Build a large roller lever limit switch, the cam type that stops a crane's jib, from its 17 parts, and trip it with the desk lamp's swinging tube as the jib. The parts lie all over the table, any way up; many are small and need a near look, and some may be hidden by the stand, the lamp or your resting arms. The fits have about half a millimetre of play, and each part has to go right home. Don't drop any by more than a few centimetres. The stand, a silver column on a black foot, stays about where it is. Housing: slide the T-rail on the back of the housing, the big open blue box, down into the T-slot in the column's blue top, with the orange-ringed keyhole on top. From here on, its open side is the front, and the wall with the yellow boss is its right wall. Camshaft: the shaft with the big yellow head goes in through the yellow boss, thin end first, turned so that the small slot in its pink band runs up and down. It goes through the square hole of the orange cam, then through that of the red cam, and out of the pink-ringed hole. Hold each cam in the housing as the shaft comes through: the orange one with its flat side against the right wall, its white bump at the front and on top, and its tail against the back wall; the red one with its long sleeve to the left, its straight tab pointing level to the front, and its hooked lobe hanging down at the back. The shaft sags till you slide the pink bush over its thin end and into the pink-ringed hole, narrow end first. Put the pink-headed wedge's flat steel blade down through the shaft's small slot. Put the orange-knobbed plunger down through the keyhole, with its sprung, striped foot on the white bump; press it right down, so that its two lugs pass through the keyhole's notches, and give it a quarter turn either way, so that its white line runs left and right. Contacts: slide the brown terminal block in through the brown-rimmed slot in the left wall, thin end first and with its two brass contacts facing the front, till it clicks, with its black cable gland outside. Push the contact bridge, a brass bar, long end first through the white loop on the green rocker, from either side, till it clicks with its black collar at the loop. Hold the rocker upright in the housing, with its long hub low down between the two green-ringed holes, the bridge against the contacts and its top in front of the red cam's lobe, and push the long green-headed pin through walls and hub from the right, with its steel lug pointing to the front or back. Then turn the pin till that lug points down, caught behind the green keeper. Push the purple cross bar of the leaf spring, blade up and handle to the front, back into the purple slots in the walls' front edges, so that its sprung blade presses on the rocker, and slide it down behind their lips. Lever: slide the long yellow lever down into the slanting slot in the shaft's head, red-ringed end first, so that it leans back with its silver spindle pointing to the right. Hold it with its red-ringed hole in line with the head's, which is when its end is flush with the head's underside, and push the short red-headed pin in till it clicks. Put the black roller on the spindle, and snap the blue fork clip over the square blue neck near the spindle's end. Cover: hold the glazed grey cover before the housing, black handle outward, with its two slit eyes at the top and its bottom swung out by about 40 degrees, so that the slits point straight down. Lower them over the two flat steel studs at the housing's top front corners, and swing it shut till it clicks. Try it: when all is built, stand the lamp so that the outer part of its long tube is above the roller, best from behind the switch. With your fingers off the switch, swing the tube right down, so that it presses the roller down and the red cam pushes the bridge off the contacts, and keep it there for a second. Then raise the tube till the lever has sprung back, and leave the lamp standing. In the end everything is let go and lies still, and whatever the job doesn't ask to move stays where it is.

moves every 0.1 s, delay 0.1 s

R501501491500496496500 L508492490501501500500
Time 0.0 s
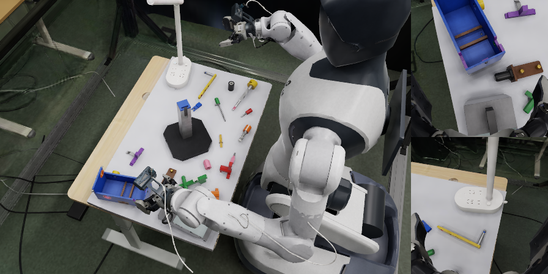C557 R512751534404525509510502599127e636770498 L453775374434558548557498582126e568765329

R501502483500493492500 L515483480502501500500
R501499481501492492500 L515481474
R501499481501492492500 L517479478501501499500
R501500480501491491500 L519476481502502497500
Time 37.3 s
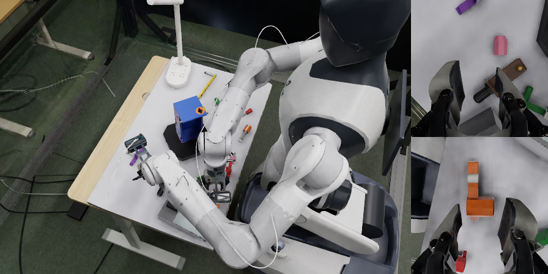C557 R510806383501596472400500497046e545730469 L450786400470584546584500554038e525736316

R500500500500501500460
R501500500500500500460
R501500500500500500467
R501500500500500500469
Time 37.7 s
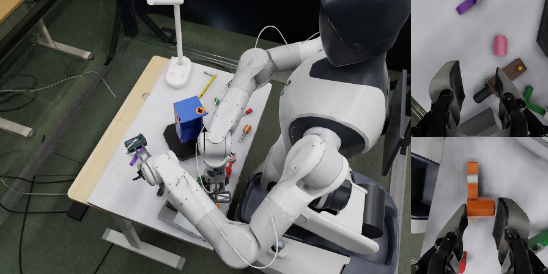C557 R510806383501596472400500497031e545730469 L450786400470584546584500554038e525736316

R500500500500500500469
R500500500500500500469
R500496500
R500492500
R500482500
R499475500
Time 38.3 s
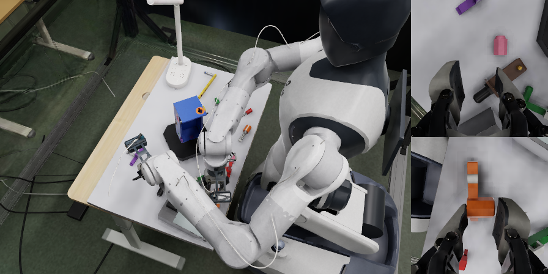C557 R510803383502596473400501497031e545729469 L450786400470584546584500554038e525736316

R499482499
R499493500
hold
hold
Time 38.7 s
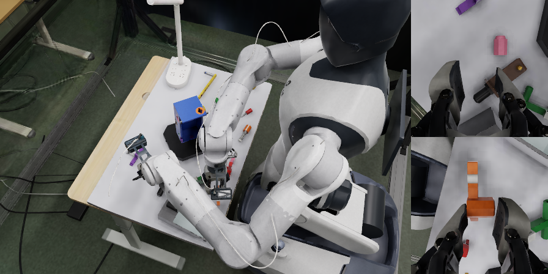C557 R510799383501596472400500496031e544727470 L450786400470584546584500554038e525736315

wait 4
R494481507499497507490 L515483497507500497500
R489463515498494515490 L530466494513500494500
R486452518497492519490 L532460488516499495500
R488452518496491518490 L531463487517498495500
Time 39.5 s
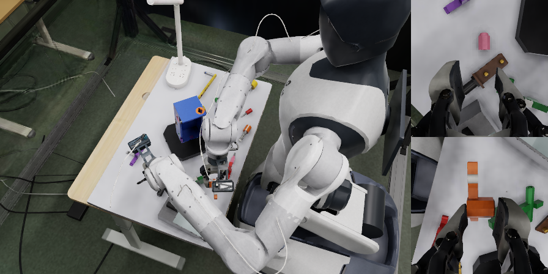C557 R507790387490595471401487492031e544723478 L458778399475579556583488554038e530732309

R488452518496491518490 L530467484517497494500
R488452518497491519490 L528469483517498495500
R489452518497491519490 L527473481516498496500e532459470
R489453518497491518490e511492531 L525477481515497496500e531461476
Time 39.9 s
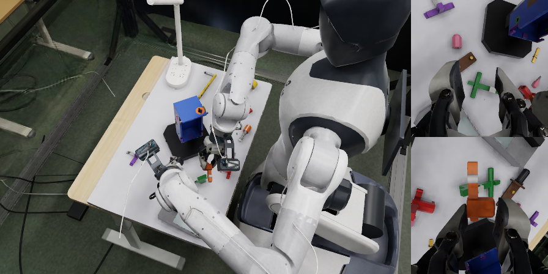C557 R501771395469588464410461482031e545715491 L470763394479563575580467550038e541720295

R494472511499495510490e507500518 L516488488509498497500
R496477507498496508490 L514491490508499497500
R495473509498495511490 L516486491512499497500
R492469513498495512490 L515486490512498498500
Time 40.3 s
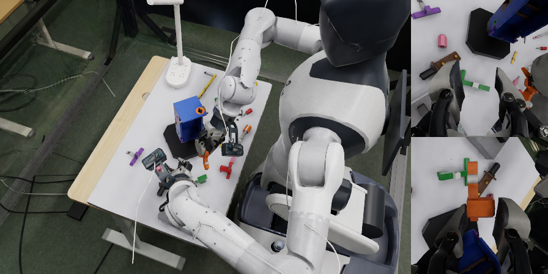C557 R498758400458581459420446476031e549712500 L477757390480552583577456546038e551714290

R493469512498494512490 L515486492513498498500
R492468513498494512490 L517486494514499497500
R492470512498495512490 L516488495512499497500
R496483507499497507490e506503509 L519488499513500496500
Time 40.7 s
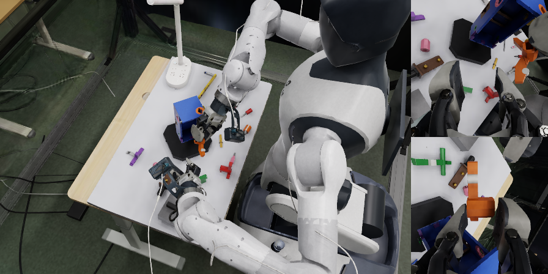C557 R495746405448571453432432472031e553710508 L484751387481536591575446538038e563723290

R500495502e502505502 L522488503515500495500
L517493503511500496500
L513495505508500497500
L512495507507500497500
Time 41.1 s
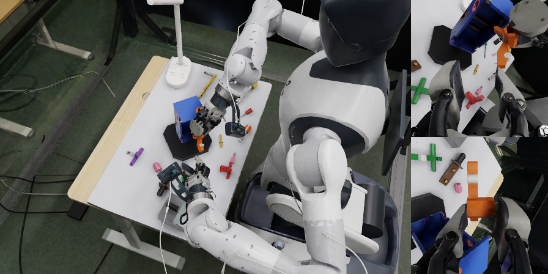C557 R494743406446569451436429471031e554710510 L492747388483521596571435527038e572727291

L512497508506500497500
L509498507505500498500
L507498505504500499500
L506498504503500499500
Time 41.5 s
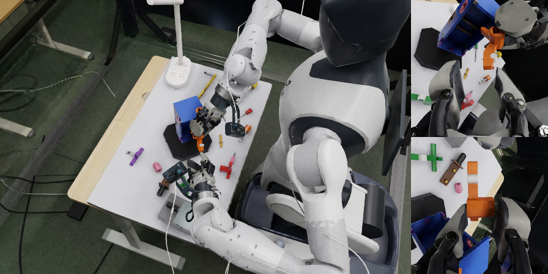C557 R494743406446569451436429471031e554710510 L495746391484516597570432523038e574729292

L506498504503500498500
L506498504503500498500
L505499504503500499500
L504499503
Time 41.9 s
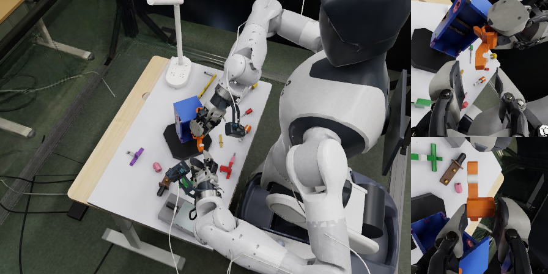C557 R494743406446569451436429471031e554710510 L498745392484512598568430519038e575729292

L502499502
hold
hold
hold
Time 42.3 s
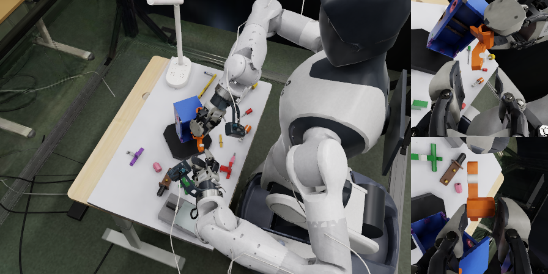C557 R494743406446569451436429471031e554710510 L498745393485511598568429519038e576730292

L498500506501499498500
L498501512501499497500
L500500512
L500500510
L499500509
